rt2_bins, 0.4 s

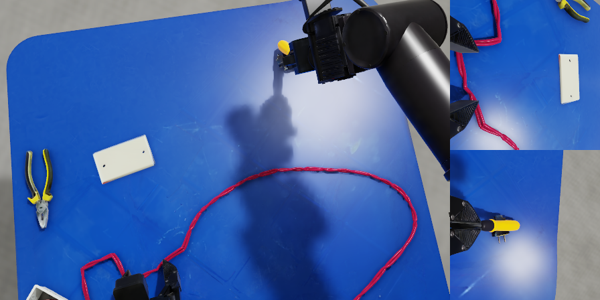R 545 -180 118, 31 3 -95, 9 -100 0, 5. L 202 163 17, 62 8 -78, 13 -99 0, 65. Camera 174 17 1028, 23 -3 -97, -15 -99 0

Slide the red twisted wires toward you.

0 128 127 128 128 128 128 255 129 128 129 128 127 128 96
